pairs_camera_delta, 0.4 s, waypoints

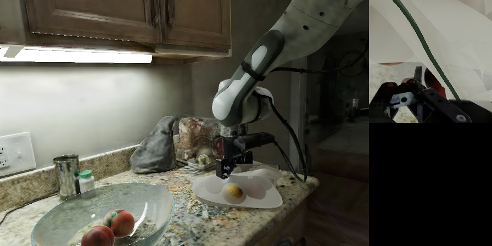R 172 205 759, 8 99 14, -84 14 -53, 81. Camera 367, -6 -98 -17

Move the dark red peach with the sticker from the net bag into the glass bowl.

position x=-2 y=+7 z=+4 rotation rx=+1.6 ry=-0.2 rz=+0.9 grip=-1
